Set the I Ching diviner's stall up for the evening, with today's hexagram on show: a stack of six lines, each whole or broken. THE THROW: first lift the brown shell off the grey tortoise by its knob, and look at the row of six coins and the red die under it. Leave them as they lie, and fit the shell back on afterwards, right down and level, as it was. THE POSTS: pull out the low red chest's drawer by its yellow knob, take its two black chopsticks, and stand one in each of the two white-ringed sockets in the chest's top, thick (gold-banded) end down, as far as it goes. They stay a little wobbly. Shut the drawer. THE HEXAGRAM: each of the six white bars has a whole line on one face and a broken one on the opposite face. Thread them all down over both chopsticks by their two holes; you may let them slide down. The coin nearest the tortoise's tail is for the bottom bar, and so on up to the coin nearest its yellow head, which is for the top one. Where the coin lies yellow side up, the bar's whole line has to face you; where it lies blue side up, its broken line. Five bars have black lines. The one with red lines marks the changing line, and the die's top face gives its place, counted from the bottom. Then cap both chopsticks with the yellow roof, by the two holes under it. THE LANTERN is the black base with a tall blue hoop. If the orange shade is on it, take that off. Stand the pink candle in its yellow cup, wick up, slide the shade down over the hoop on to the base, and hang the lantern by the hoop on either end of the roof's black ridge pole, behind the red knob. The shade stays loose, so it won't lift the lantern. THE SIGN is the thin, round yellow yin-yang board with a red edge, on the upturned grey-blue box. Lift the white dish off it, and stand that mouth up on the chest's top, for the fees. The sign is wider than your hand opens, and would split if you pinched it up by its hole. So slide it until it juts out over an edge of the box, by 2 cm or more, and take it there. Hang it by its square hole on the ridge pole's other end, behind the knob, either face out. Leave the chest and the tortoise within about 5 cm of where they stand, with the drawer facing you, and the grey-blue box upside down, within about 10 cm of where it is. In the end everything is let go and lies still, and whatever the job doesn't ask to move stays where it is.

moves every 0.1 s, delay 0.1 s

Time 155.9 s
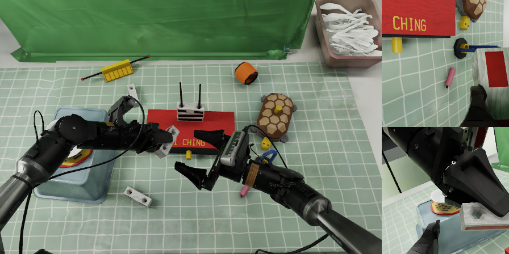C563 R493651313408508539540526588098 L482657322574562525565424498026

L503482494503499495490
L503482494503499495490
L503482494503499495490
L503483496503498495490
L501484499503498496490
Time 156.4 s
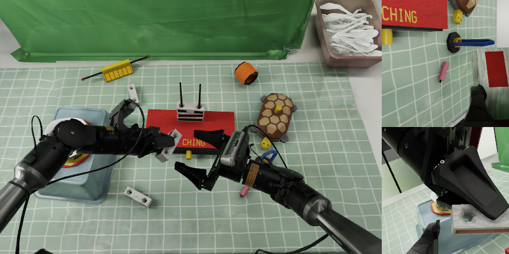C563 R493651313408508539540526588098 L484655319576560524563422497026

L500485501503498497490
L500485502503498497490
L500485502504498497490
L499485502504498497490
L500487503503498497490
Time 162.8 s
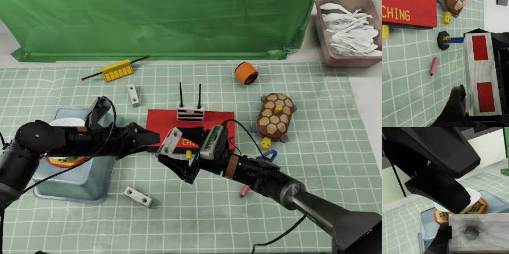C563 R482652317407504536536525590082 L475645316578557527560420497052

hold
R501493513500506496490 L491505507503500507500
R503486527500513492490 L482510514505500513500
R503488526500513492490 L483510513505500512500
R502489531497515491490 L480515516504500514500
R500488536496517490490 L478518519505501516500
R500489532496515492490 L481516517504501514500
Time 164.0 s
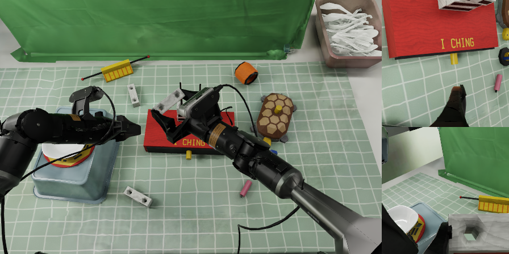C563 R482639340428522566569514571082 L459652327553576537585449485052

R498501530495515491490 L479514521507500514500
R501503529494516490490 L477515522507500515500
R501505531494519490490 L474517525508500518500
R503505534492523490490 L469520529510500522500
R507506534491525491490 L466520531511500523500
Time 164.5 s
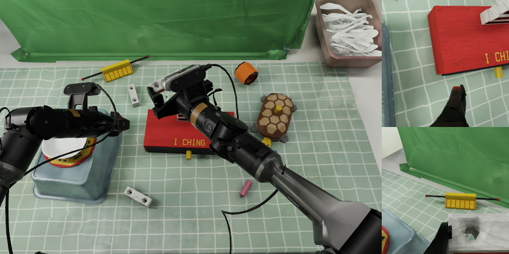C563 R481637354451536580587507549082 L446658337531582548595476481052

R512510528490525492490 L466520531510500523500
R514513522489524494490 L469522528509501522500
R512513514491517496490 L479518519506501516500
R514515510491517497490 L490513511503501509500
R517516508490519497490 L499509505501500503500
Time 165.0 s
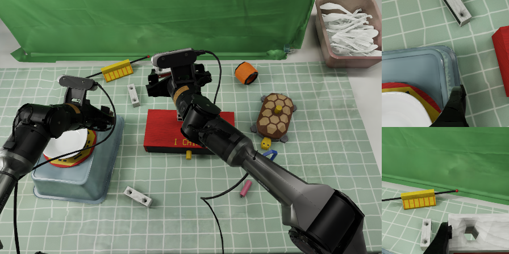C563 R484639361473546585596505527082 L436662345512582556598500479052

R519518505489520496490 L503507502
R520518502490519496490 L503507502
R518517500491515496490 L503507502
R515515499493512497490 L503507502
R512513498494510497490 L503506501
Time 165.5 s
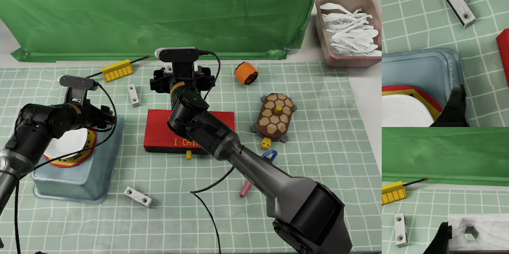C563 R490643363493555583600502506082 L437663346512581557598500479052

R511511497495509498490 L502504500
R510511497495508498490
R510511497495508498490
R510510497496507498490
R507509497497506498490
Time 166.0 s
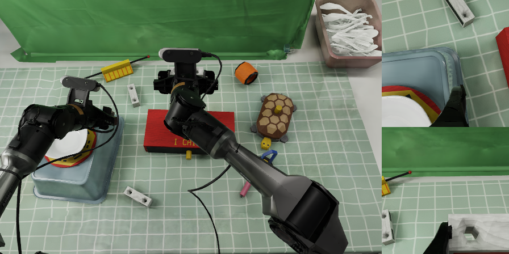C563 R494645362501559581600500498082 L437664346512582556598500479052

R505507498497504499490
R503506499498503499490
R503505499498503499490
R503505499498503499490
R503505499499503499490
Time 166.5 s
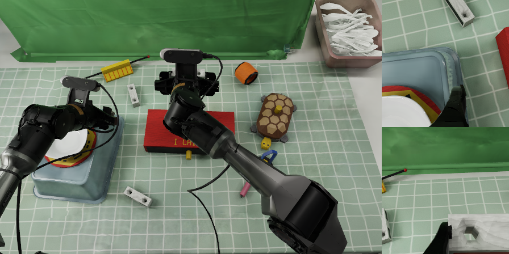C563 R494646361503560580600500496082 L437664346512582556598500479052

R502504499
R501503499
R501502500
hold
hold
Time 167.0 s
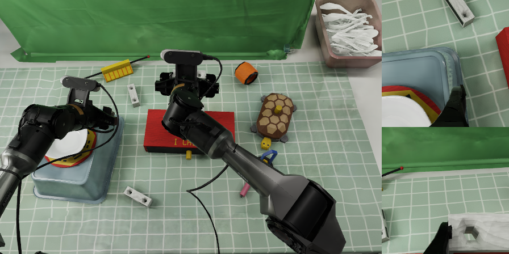C563 R495647361504561579600500495082 L437664346512582556598500479052

hold
hold
hold
R501503500
R502506499499499500490
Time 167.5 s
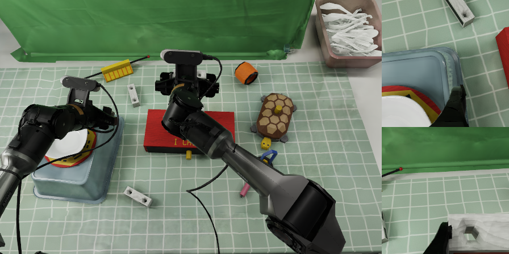C563 R495647361505560579600499495082 L437664346512582556598500479052

R501508499
R500507499
R499504500
R499504501502498502490
R499505502502498502490
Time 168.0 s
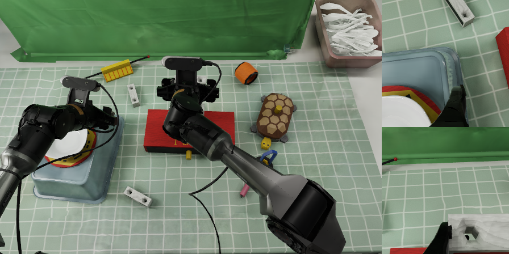C563 R495653360506562578600497495082 L437664346512582556598500479052

R499507502502499502490
R499504502
R499503502
R499502502
R499504502
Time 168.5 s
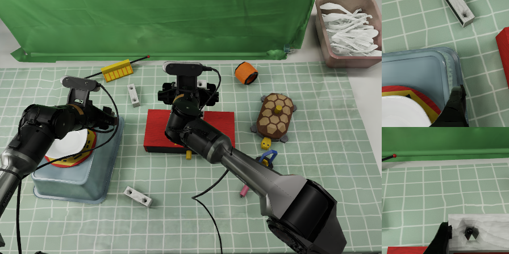C563 R495657360506562579600497495082 L437664346512582556598500479052

R498504502
R499505502
R499503502
R499501502
R499499502
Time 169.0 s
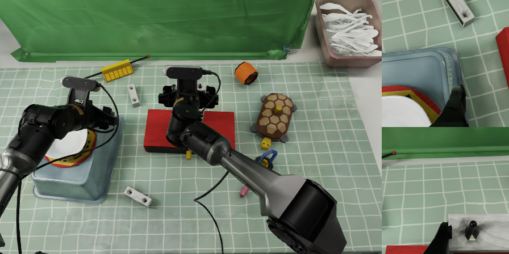C563 R495659360505561579600498495082 L437664346512582556598500479052

R499498502
R499498502
R499498502
R500498501
R501499501
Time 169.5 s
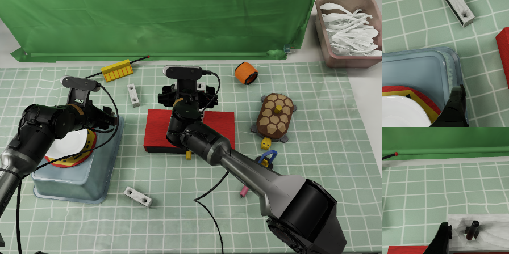C563 R495659361504561579600498496082 L437664346512582556598500479052

R501499501
R501498501
R501498500
R500498500
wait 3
R500499500500500500517 L502506514499495500500
R500499500500500500517 L505512527498490500500
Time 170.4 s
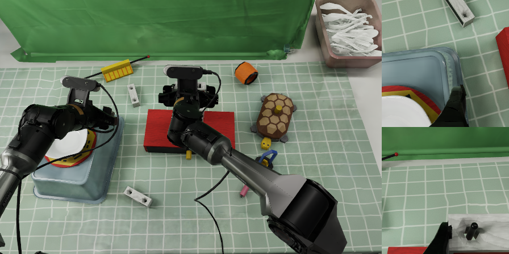C563 R495659361504561579600499496083 L437665346511582556598500480052

R500499500500500500515 L506514533498488500500
L507511538500486500500
L508509540500485499500
L507507538500485499500
R502493491 L507511535499485499500
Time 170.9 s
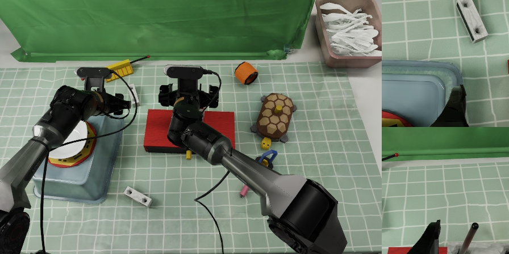C563 R495658361504561579600499496098 L441673362500584554600500501052

R503487482499499500500 L506516534498485500500
R505486478 L505516531498487500500
R512491477496498499500 L504521529498488500500
R519497478494498497500 L504525527498488500500
R521501481494497497500 L504524524499489500500
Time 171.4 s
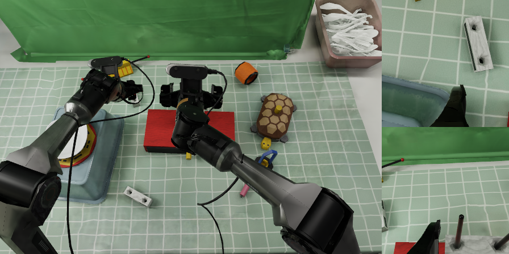C563 R498651354500561579600501499098 L444683375491586551598500518052

R530503485493496497500 L503525520499491500500
R539505489492496497500 L502524518499492500500
R539505491491495497500 L502522516500493500500
R538505491491494498500 L502520513500494500500
R538505491491493498500 L501518512500495500500
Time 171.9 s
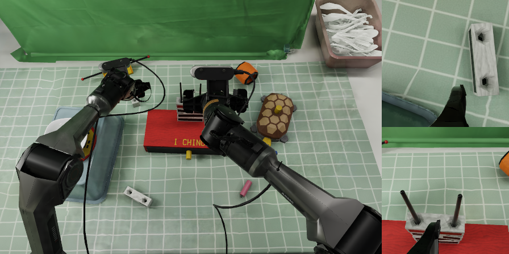C563 R513650350499568573600499502098 L445695381486587548596501528052

R540506491491492498500 L502516512501496500500
R527506493494494498500 L501509510501497500500
R526505493494494499500 L501502507
R530505493493494499500 L501496505
R536504492492493499500 L501494503
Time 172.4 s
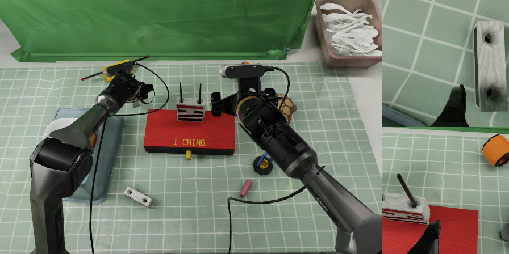C563 R528649347495574567600498509098 L446701383484587546595501531052

R528504493493494499500 L501494503
R523506492493494499500 L500495502
R521507492493495499500 L500496501
R520507492494495499500 L499498500
R516507492494496499500 L499498500
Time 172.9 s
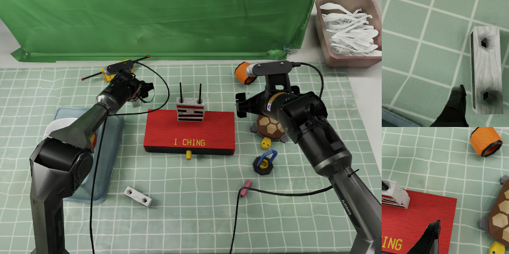C563 R539648345492578562599499515098 L446700384484587547595501531052

R513507493495497499500
R510507494495497499500
R508506495495498500500
R507506495496498500500
R507504495496498500500
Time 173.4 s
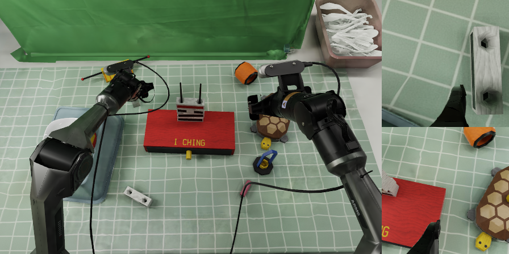C563 R545649344491581558598498518098 L446700384484587547595501531052

R506503496497498500500
R504503496497498501500
R501502498
R499502498
R498502498
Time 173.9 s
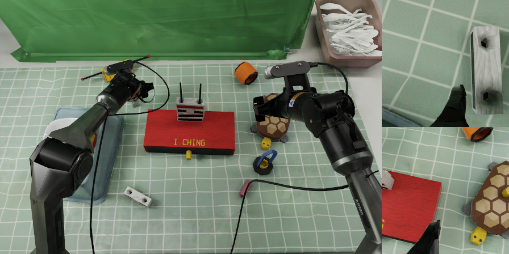C563 R547649343491582556598498519098 L446700384484587547595501531052

R498502498
R498502498
R498502499
R499501499
hold
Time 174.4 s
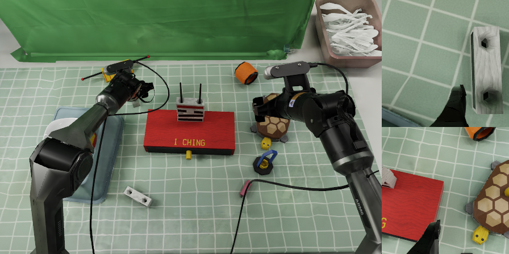C563 R546650343489582556598499520098 L446699384484587547595501531052

hold
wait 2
L500509505
L499515509
L499518510
L498523509
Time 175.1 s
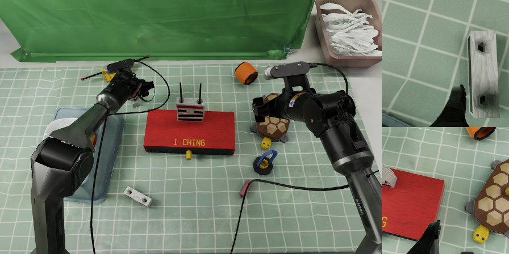C563 R546650343489583555598499520098 L446700385484586548595500531052

L498522509
L498519509500501500500
L499517508
L499514506
L499514506
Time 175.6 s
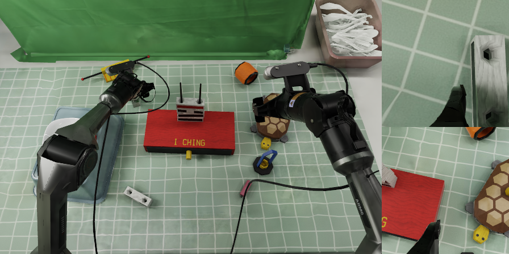C563 R546650343489583555598499520098 L446705388484587547595500532052

L498514506
L498515506
L498514505
L499511504
L500509503
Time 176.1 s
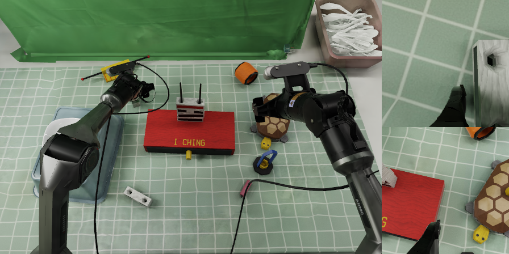C563 R546650343489583555598499520098 L445708389484587547595500532052

L500508502
L500508502
L500508501500501500460
L499507501500501500460
L499505500500501500461
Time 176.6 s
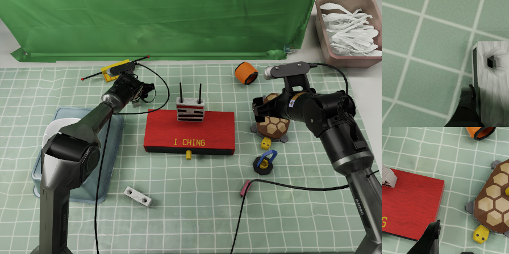C563 R546650343489583555598499520098 L446709390485586548595499531024

L499504499499500500477
L499504498499500500477
L499504498499500500477
L499504498
L499503498
L499503498
L499503498
L499503499
L499503499
L499503499
L499503498
L499503499
R488500499498503507500 L499489498500499499490
R477500497495505514500 L499474497501499498490
R468501495492508520500 L500463496503499496490
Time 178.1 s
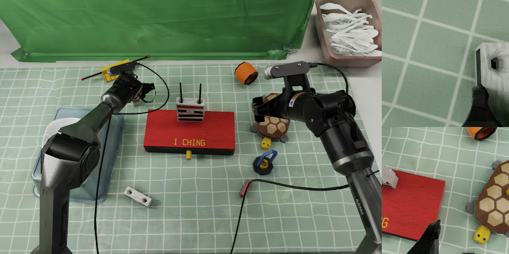C563 R545649343487582555598504518098 L445709390485586548595499530024

R463503494490508522500 L502452495506499493490
R462504492489509522500 L505442497510499489490
R462504492488508521500 L506439498513499486490
R464504491487508520500 L507438499516499484490
R466504491487507518500 L508438500517499483490
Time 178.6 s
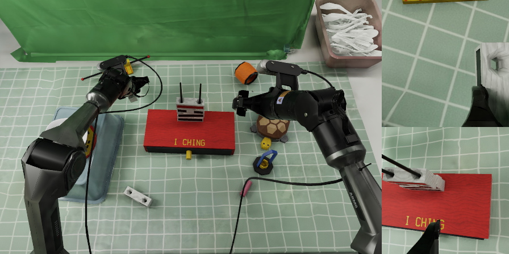C563 R531650341469582547594534502098 L445693387495584555594485532024

R473504492490505514500 L508448501515499487490
R473504492489505513500 L507448500516499486490
R471505491487506514500 L507445498517498484490
R476505492489505512500 L505452499514498487490
R474505490488505513500 L506450498516498485490
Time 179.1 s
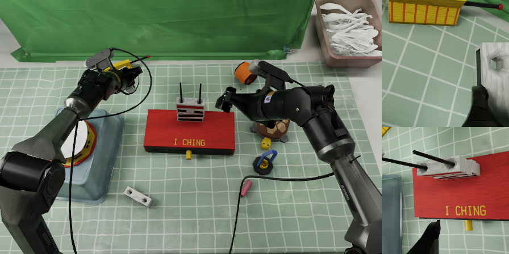C563 R521651338457581539585551488098 L446678386508573568588463530024

R471505489486505514500 L506448494518498484490
R467507486482506515500 L506447486522498483490
R465508485480507515500 L507447480524498483490
R466507485480507514500 L507458471525499485490
R468506485481506514500 L506468465524500487490
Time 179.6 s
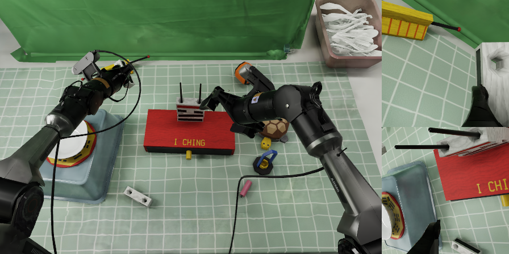C563 R509653335444578527572562469098 L446666379518553583578441522024

R476505488486504510500 L505476472519500490490
R479504488487504508500 L508483471516500490490
R479506487486504507500 L510488468514500490490
R478507486485504508500 L509492463514499489490
R484506489489502506500 L507489475511499492490
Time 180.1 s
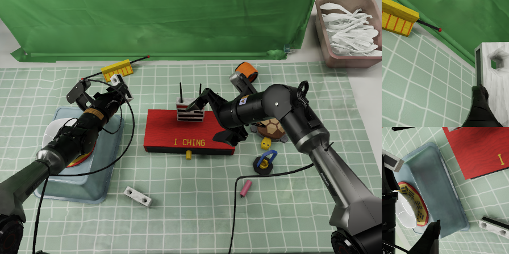C563 R501654331436574518561564453098 L446668364522537590569429512024

R484506489489502505500 L509488475510500492490
R483507488487502505500 L512489471509500492490
R480508486484503506500 L515493464509500490490
R484507488487502505500 L512492473507500492490
R484505488488502505500 L514489473508502493490
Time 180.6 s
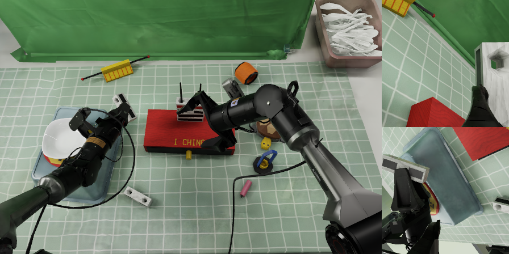C563 R495656329431571510554561441098 L449671351524529593562422509024

R483505487487502505500 L518487470508504493490
R481506485484503506500 L522487464509505492490
R484506487487502504500 L517487473507503493490
R484506487487502504500 L518485474507504493490
R484507486486502504500 L522483472508507493490
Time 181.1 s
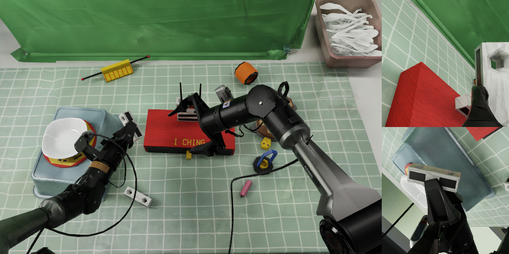C563 R488657326426567504546555430098 L456672337531522592557418501024

R482507485484502505500 L526483467508509493490
R485507486486501504500 L521483474507507494490
R487507487487501503500 L519482478506507494490
R489506487489501502500 L517483481506506494490
R489506488489501502500 L517483482505506495490
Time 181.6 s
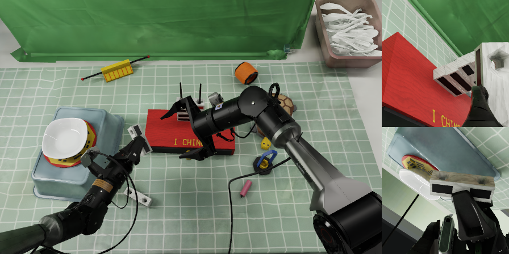C563 R483658324422563498541548422098 L463670326542516589553416491024

R491506488490501502500 L515484485505505495490
R492506489491500501500 L512485488505504495490
R493506490492500501500 L510486490504504496490
R494506491493500500500 L509486491504504496490
R494505491494500501500 L509486492503503496490
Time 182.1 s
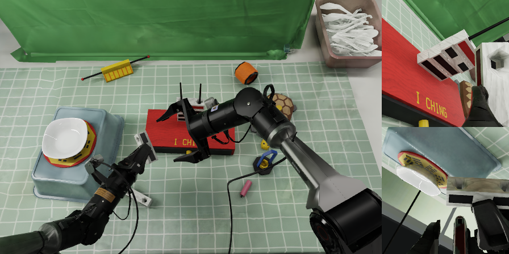C563 R481658322421561495539543419098 L467669322546513588551415486024

R495505491494500501500 L509487492503503496490
R495505491494500501500 L509487492504503496490
R495505492494500500500 L507487494504502496490
R496505493495499500500 L505487497503502496490
R497505493496499500500 L504489499503501497490
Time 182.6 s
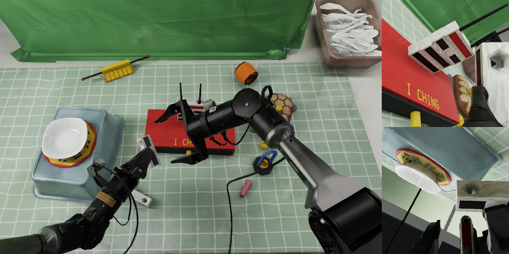C563 R480659322420560493537541417098 L469668320549512586549414484024

R498504493497499500500 L503490499502501497490
R498503494497499500500 L504489499502501497490
R498503494497499500500 L504489499502501497490
R498503494 L504491499502501497490
R499503495 L503493500
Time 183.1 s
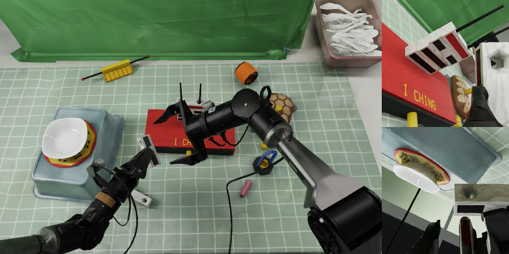C563 R480659320420559492538540416098 L469667319549510586548414483024

R500503497 L502494500
L502495500
L502497500
hold
hold
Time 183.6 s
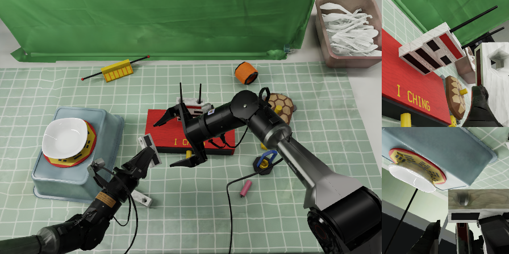C563 R480660320420559491538539416098 L469665319550508586546413482024

hold
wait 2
R491505499
R484509498501500501500
R482509498
R483508501
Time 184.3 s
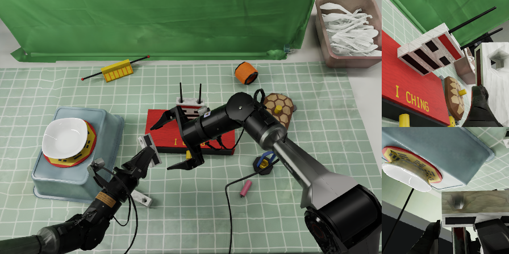C563 R476662318420559488539537416098 L469665319550508586546413482024

R486507503
R488507503
R490505504503501501500
R493503504503500501500
R493503504
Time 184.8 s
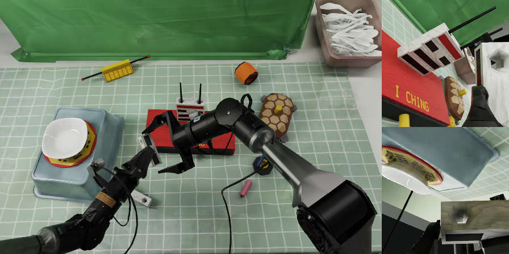C563 R471665317420559489539537416098 L469665319550508586546413482024

R493503503
R491503504503501501500
R492502504503501501500
R495501505503501501500
R497499505503501501500
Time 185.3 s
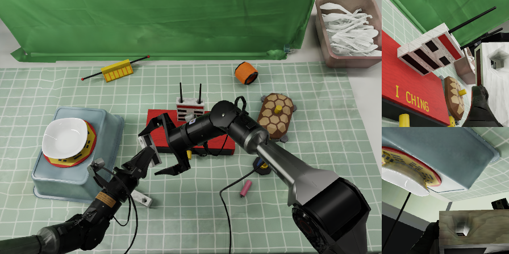C563 R469667317420558488539537416098 L469665319550508586546413482024

R498498505503501501500
R499498505
R499498504503501500460
R499499503502501500460
R499499501501500500460
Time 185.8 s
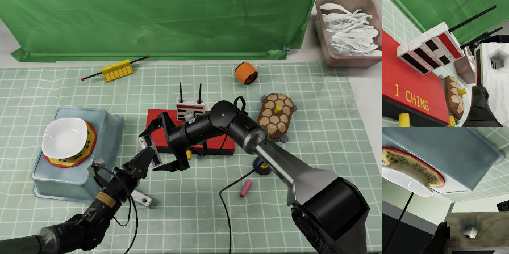C563 R469667318419558490538539416081 L470665319550508586546413482024

R500499501501500500460
R500499500501500500460
R500499500501500500460
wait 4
L500499500500500500527
L500500500500500500527
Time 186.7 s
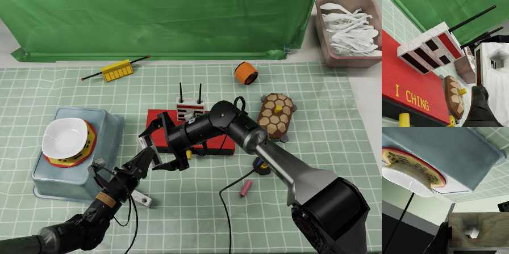C563 R469667318419558490538539416081 L470665319550508586546413482028

L500500500500500500522
L500500500500500500505
hold
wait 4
L495500492
L491499485
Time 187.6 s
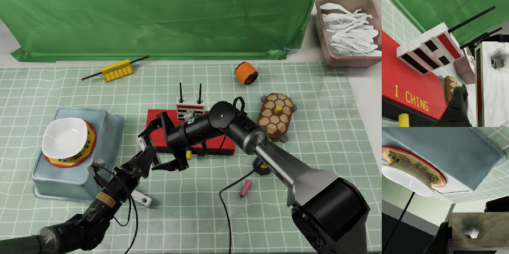C563 R468666318419558491538540417081 L470665319550508586546413481050

L489500481
L491502486
L492503488
L493502488
L493502488
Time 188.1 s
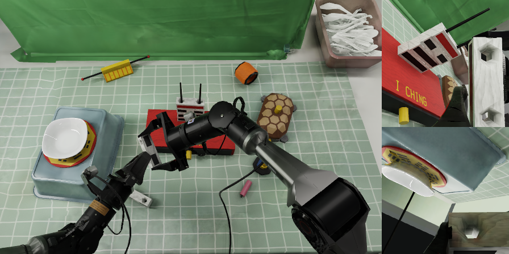C563 R468666318419558491538540417081 L466664314550507586545413481050

L493503489
L494504489
L494504489
L494503489
L495502493
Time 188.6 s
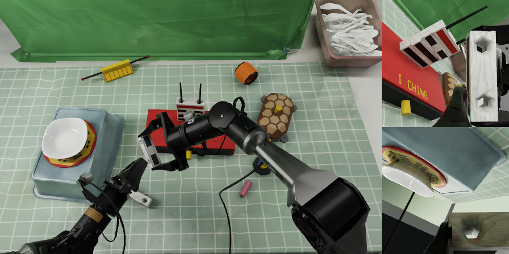C563 R468667318419558491538540417081 L464664310550508586545413482050

L496502496
L497502497
L498501497
L498501498
L498501499
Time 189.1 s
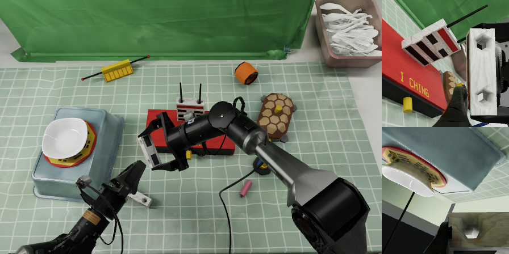C563 R468667318419558491538540417082 L464664309550508586546413482050

hold
hold
hold
hold
R504498503503499498490 L504485499501502496505
R508495506507499496490 L508470497504503492505
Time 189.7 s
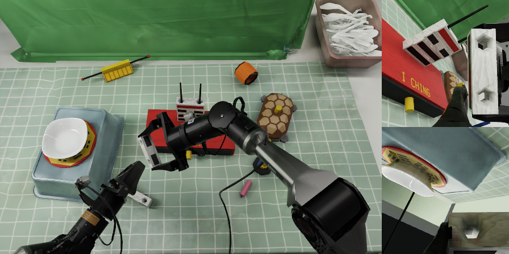C563 R469667318420559491539540417082 L463663309550507586545413481052

R511492509510499495490 L511460497505505489500
R512488512512499495490 L513455496506505489505
R513486514512499495490 L514455495506506489505
R513486514513499495490 L513454495506506490500
R509490510509499497490 L511469495504505493500
